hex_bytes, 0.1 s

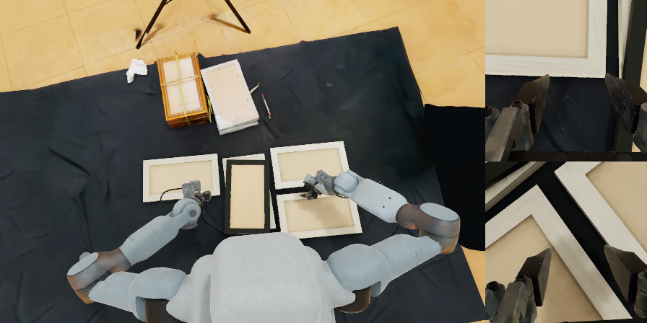R 262 1406 305, -40 91 10, 45 10 89, 51. L -202 1356 287, 5 91 42, 99 -11 12, 51. Camera 1495, -2 95 31, 100 2 0

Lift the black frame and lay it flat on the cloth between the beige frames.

88979583076F83A93E7DE8008008008008008007DD
